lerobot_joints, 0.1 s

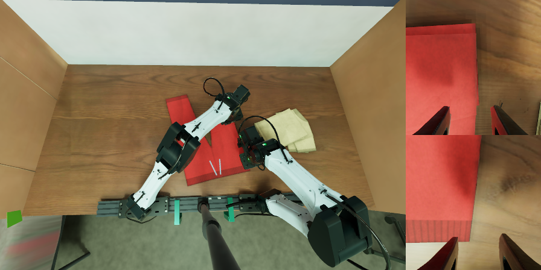R joints 21 75 38 -53 9 4, 181 -216 62, 1 -14 -99, 27 -95 14, 32. L joints -46 140 121 -49 4 -59, 393 -150 56, 18 -29 -94, 22 -92 32, 32. Camera 65 30 785, 32 -4 -95, -3 -100 4
{"right_j1.pos": 21.2, "right_j2.pos": 75.2, "right_j3.pos": 38.1, "right_j4.pos": -53.2, "right_j5.pos": 9.1, "right_j6.pos": 3.7, "right_grip.pos": 32, "left_j1.pos": -45.9, "left_j2.pos": 140.4, "left_j3.pos": 120.8, "left_j4.pos": -49.5, "left_j5.pos": 4.5, "left_j6.pos": -59.2, "left_grip.pos": 33}

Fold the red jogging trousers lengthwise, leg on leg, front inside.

{"right_j1.pos": 21.9, "right_j2.pos": 76.7, "right_j3.pos": 39.3, "right_j4.pos": -52.1, "right_j5.pos": 10.2, "right_j6.pos": 6.5, "right_grip.pos": 33, "left_j1.pos": -44.8, "left_j2.pos": 144.4, "left_j3.pos": 127.5, "left_j4.pos": -52.2, "left_j5.pos": 5.2, "left_j6.pos": -61.4, "left_grip.pos": 33}
